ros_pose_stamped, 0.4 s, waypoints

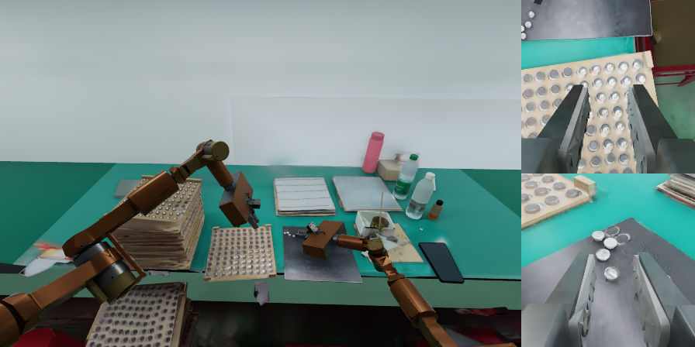R 837 -148 36, 58 69 -43, 77 -64 1, 15. L 740 21 186, -4 -47 -88, -100 8 1, 16. Base. Camera 158 0 742, 84 0 -54, 1 -100 0
right_pose: {position: {x: 0.8370, y: -0.1480, z: 0.0357}, orientation: {x: -0.764, y: -0.360, z: -0.487, w: 0.223}}
right_gripper: {position: 0.0149}
left_pose: {position: {x: 0.7400, y: 0.0208, z: 0.1860}, orientation: {x: 0.659, y: -0.712, z: 0.161, w: 0.179}}
left_gripper: {position: 0.0164}
base: {forward: 0.0000, left: 0.0000, turn_left: 0.000}

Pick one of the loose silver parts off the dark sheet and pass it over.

right_pose: {position: {x: 0.8496, y: -0.1335, z: 0.0170}, orientation: {x: -0.763, y: -0.361, z: -0.488, w: 0.223}}
right_gripper: {position: 0.0129}
left_pose: {position: {x: 0.7400, y: 0.0207, z: 0.1861}, orientation: {x: 0.659, y: -0.713, z: 0.161, w: 0.180}}
left_gripper: {position: 0.0153}
base: {forward: 0.0000, left: 0.0000, turn_left: 0.001}
